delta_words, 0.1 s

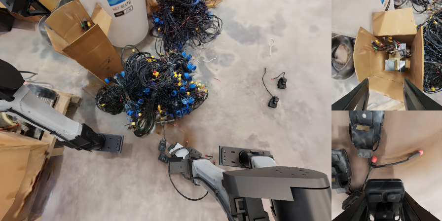R 95 672 -95, 3 100 1, 54 -3 84, 41. L -432 273 433, 15 85 51, 67 29 -68, 50. Camera 738, -4 97 24, 100 4 0

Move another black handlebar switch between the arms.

R left 9 down 16 near 3 tipnear 1 cw 1 tipleft 1 close 41 L right 0 tipaway 0 open 1
